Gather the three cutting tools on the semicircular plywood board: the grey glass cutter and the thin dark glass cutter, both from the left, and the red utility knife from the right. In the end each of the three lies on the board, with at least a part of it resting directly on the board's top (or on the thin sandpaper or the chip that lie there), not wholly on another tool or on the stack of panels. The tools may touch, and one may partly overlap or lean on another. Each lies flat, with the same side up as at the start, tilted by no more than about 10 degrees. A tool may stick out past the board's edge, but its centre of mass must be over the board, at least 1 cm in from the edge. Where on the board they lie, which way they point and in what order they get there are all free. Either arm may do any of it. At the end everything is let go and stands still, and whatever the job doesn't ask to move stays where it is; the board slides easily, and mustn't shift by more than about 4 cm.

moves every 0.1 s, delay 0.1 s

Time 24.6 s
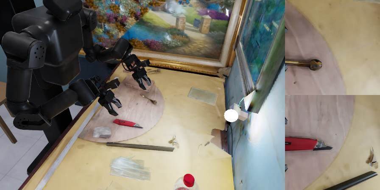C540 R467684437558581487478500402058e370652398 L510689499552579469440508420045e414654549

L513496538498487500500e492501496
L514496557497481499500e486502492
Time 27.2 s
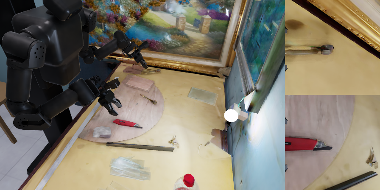C540 R467684437558581487478500402058e370652398 L509693576558580513517503402045e406655545

L512504501499499500500
L514506501
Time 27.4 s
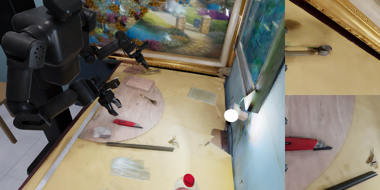C540 R467684437558581487478500402058e370652398 L511694576558580513517503402045e407655545

L515506501498499500500
L514506501
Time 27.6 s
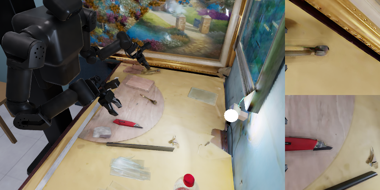C540 R467684437558581487478500402058e370652398 L514695577558581513519502402045e411655545

L512505501e508498508
L511506501e506498509
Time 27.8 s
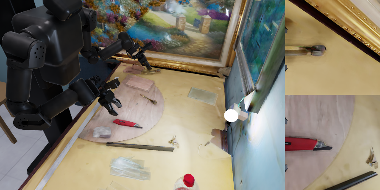C540 R467684437558581487478500402058e370652398 L516696577558581512519501402045e413655546

L509507502500499500500
L508508500
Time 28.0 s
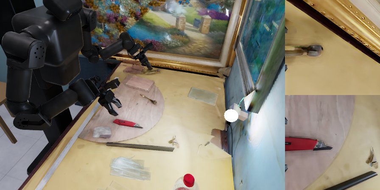C540 R467684437558581487478500402058e370652398 L518698578558581513519501402045e414655547

L508506499
L507506500e504498508
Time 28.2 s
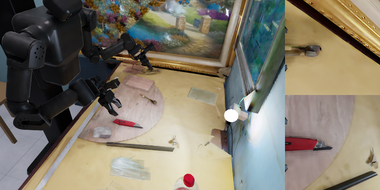C540 R467684437558581487478500402058e370652398 L520699577558581513520501402045e415655547

L507505500e504497510
L505505502500500501500
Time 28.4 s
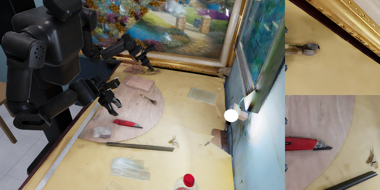C540 R467684437558581487478500402058e370652398 L521700577558580513520501402045e416654548

L504505500
L504504500
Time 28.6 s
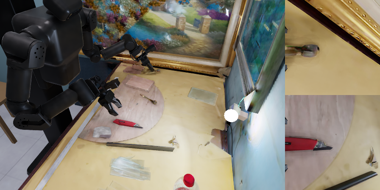C540 R467684437558581487478500402058e370652398 L522701578557581513521501402045e416654549

L504504499
L503505500
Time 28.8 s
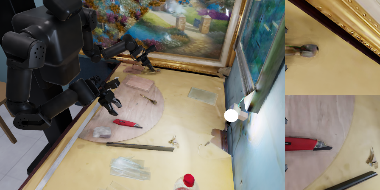C540 R467684437558581487478500402058e370652398 L522701578557581512521500402045e417654549

L503504500e499497509
L503504500e499497510
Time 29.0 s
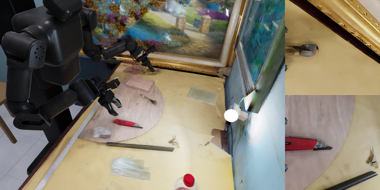C540 R467684437558581487478500402058e370652398 L523702578558581512521500402045e417654550

L502505502
L502506500
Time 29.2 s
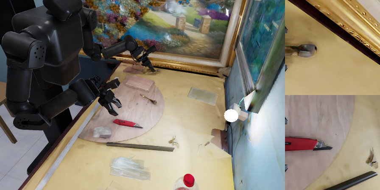C540 R467684437558581487478500402058e370652398 L524703578558581513521500402045e417653551

L502505499
L503505499
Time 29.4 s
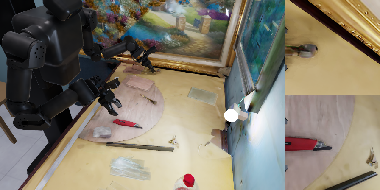C540 R467684437558581487478500402058e370652398 L524704578557581512521500402045e417653552

L504505500e500497508
L503504500e500497509
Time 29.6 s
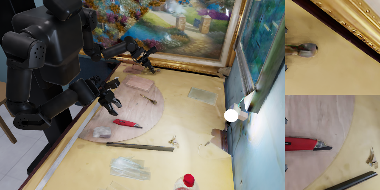C540 R467684437558581487478500402058e370652398 L525705578558581512521500402045e417653552

L500503501
L500502499
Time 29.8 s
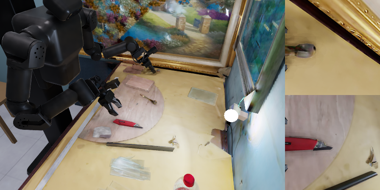C540 R467684437558581487478500402058e370652398 L525705578558581512521500402045e417653554

hold
hold
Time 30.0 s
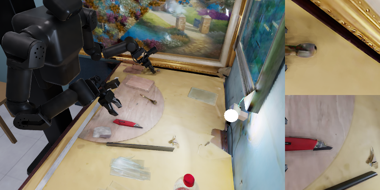C540 R467684437558581487478500402058e370652398 L525706578557581512521500402045e417653554

L501501500500500500460
L500501500499500500460
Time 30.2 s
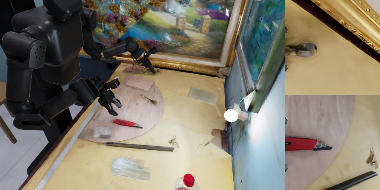C540 R467684437558581487478500402058e370652398 L525706578557581512520501402040e417652554

L500500500500500500466
L500500500500500500485
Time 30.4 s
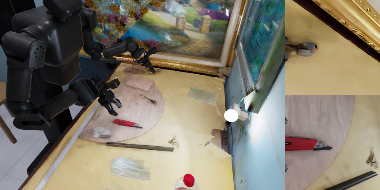C540 R467684437558581487478500402058e370652398 L525706578557581512520500402017e417652554

L500500500500500500484
L500500500500500500484
L498490497
L497480494
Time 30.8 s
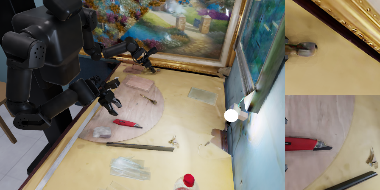C540 R467684437558581487478500402058e370652398 L525706578557581512520500402017e417652554

L494475486500503499490
L491475479500507498490
